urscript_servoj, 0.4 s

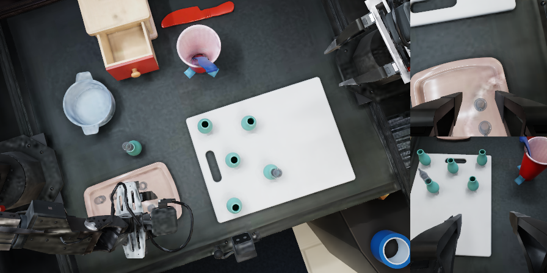R joints 6 -68 59 -2 49 2, -15 -263 219, -5 76 -65, 100 7 0, 61. L joints -36 -3 44 19 30 -40, -170 171 48, -6 -36 -93, -98 18 -1, 43. Camera -106 25 753, 8 -3 -100, -32 -95 0
servoj([0.1026, -1.1901, 1.0316, -0.0283, 0.8587, 0.0377]) # right
rq_move(0) # right
servoj([-0.6222, -0.0491, 0.7726, 0.3299, 0.5176, -0.7068]) # left
rq_move(76) # left

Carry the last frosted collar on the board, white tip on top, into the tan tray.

servoj([-0.5069, 0.0445, 0.5185, 0.2111, 0.6355, -0.4958]) # left
rq_move(74) # left
